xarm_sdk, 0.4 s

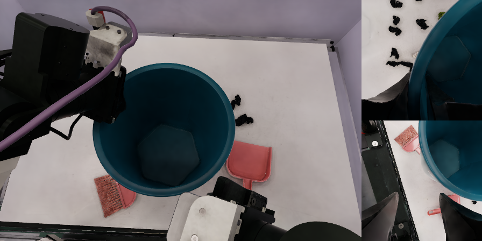R 125 -34 407, 27 71 -65, 95 -30 7, 59. L 335 135 335, 56 -29 -78, -38 -92 7, 17. Camera 147 2 763, 34 1 -94, 4 -100 1
right.set_servo_cartesian([125.3, -34.4, 407.5, 173.5, -49.4, 77.5])
right.set_gripper_position(598)
left.set_servo_cartesian([335.2, 134.8, 334.6, 174.8, -38.7, -19.3])
left.set_gripper_position(175)

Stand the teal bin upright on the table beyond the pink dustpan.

right.set_servo_cartesian([112.8, -22.0, 422.7, 171.9, -50.5, 87.4])
right.set_gripper_position(604)
left.set_servo_cartesian([328.2, 101.0, 335.9, 174.3, -39.0, -29.8])
left.set_gripper_position(0)
